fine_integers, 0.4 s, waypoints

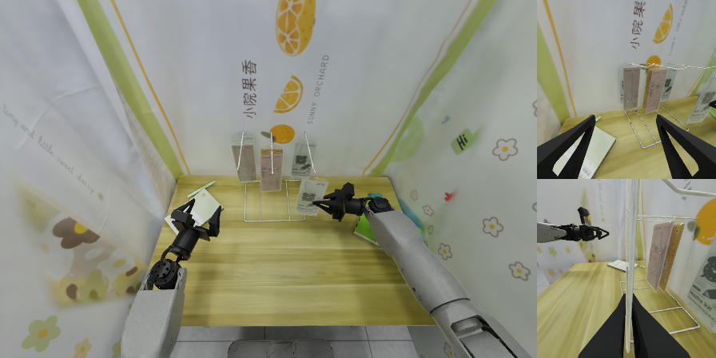R 566 -114 166, 15 99 0, 99 -15 0, 7. L 506 250 243, 95 -31 0, -31 -95 0, 89. Base. Head 0 53. Camera 161 60 828, 61 -1 -79, -1 -100 0
56638,-11414,16556,-13252,-11318,-13204,728,50565,24962,24281,20512,-3225,20495,8882,0,0,0,0,9270

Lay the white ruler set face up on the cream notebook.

56748,-11398,16793,-13235,-11304,-13240,476,50590,24966,24292,20548,-3209,20480,8882,0,0,-5,0,9271
